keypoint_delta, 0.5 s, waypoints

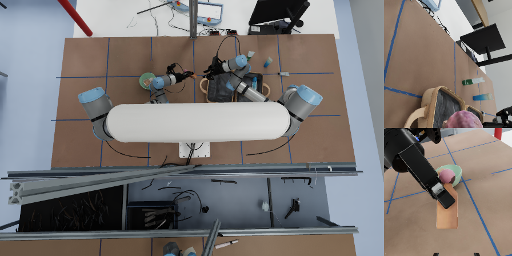R 97 1376 669, -75 66 4, 18 16 97, 43. L -9 1383 673, 74 50 45, 55 -83 3, 34. Camera 1620, 0 98 18, 100 0 0

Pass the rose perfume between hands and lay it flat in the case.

R496499500499498495499499504 L503501498482527500519470502
